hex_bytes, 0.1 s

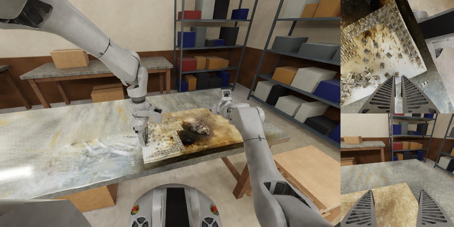R 275 436 753, 2 42 91, 100 -2 -2, 119. L -126 496 490, 0 100 0, -18 0 -98, 16. Base. Camera 547, 0 55 84, 100 0 0

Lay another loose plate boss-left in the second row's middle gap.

8008008008008008000218037F6808800805811D9F800800800
